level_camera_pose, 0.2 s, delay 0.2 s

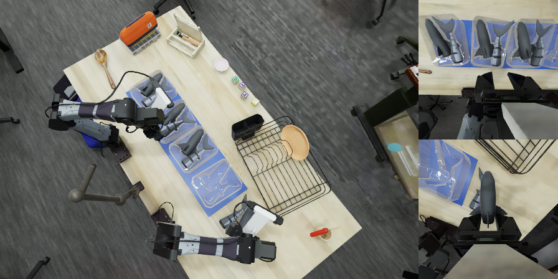R 132 1128 -55, 8 98 20, 88 3 -47, 47. L -232 1101 384, 21 97 15, 57 1 -82, 57. Camera 1258, 0 96 29, 100 0 0
R533782236508598520588503453047 L442775346521597515557501418057

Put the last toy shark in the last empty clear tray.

R527778249516597519585496447004 L442774346523596517557501418056
